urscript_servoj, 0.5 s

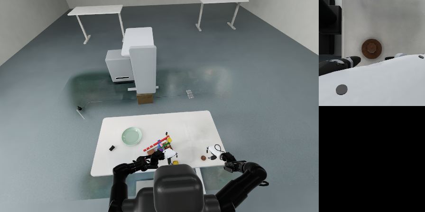R joints 82 -60 -54 85 -61 -28 8, 370 -376 69, 0 50 -87, 100 0 0, 37, tips -27 114 187, -32 174 207, -38 125 157, -59 130 148, -79 136 140. L joints -55 3 -10 -74 94 -13 18, 343 -85 69, -36 -39 -85, 78 -62 -6, 64, tips 9 102 196, 9 197 200, 23 127 151, 45 133 146, 66 138 140. Camera -45 34 1238, 65 -2 -76, -5 -100 -2
servoj([1.4356, -1.0427, -0.9341, 1.4769, -1.0657, -0.4947, 0.1466]) # right
rq_move(155) # right
set_thumb([-0.027, 0.114, 0.187]) # right
set_index([-0.032, 0.174, 0.207]) # right
set_middle([-0.038, 0.125, 0.157]) # right
set_ring([-0.059, 0.130, 0.148]) # right
set_little([-0.079, 0.136, 0.140]) # right
servoj([-0.9664, 0.0533, -0.1791, -1.2994, 1.6323, -0.2320, 0.3164]) # left
rq_move(80) # left
set_thumb([0.009, 0.102, 0.196]) # left
set_index([0.009, 0.197, 0.200]) # left
set_middle([0.023, 0.127, 0.151]) # left
set_ring([0.045, 0.133, 0.146]) # left
set_little([0.066, 0.138, 0.140]) # left

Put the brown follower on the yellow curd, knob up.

servoj([1.3628, -1.0098, -0.8792, 1.4552, -1.0751, -0.5115, 0.1275]) # right
rq_move(141) # right
set_index([-0.032, 0.173, 0.207]) # right
rq_move(66) # left
set_thumb([0.009, 0.103, 0.196]) # left
set_index([0.009, 0.196, 0.201]) # left
